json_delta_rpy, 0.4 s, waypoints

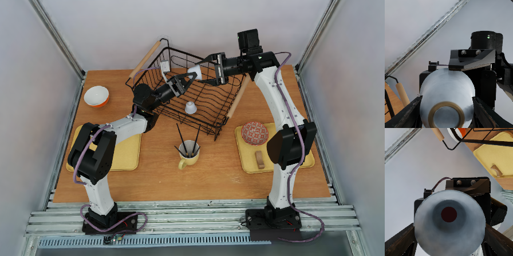R 432 -44 339, 13 93 -34, -70 -16 -70, 56. L 432 -20 326, 43 -86 29, -68 -10 72, 44. Camera -130 -22 951, 49 1 -87, -2 -100 -2

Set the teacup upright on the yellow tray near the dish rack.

{"right": {"position": {"x": 3.8, "y": 1.1, "z": -6.1}, "rotation": {"roll": -0.7, "pitch": 0.0, "yaw": -0.4}, "grip": 0.47}, "left": {"position": {"x": -1.7, "y": -0.9, "z": -0.2}, "rotation": {"roll": 0.3, "pitch": -0.2, "yaw": -1.2}, "grip": 0.37}}
